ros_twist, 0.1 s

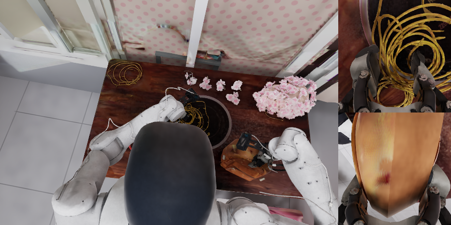R 235 -382 199, -6 19 -98, 88 -46 -14, 82. L 469 -71 54, 26 -27 -93, -72 -70 0, 47. Camera 61 -8 1225, 33 1 -95, 7 -100 1

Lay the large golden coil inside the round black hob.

right_twist: {linear: {x: 0.000, y: 0.000, z: 0.000}, angular: {x: 0.00, y: 0.00, z: 0.00}}
right_gripper: {position: 0.044}
left_twist: {linear: {x: 0.025, y: -0.082, z: -0.026}, angular: {x: 0.02, y: 0.02, z: -0.31}}
left_gripper: {position: 0.002}
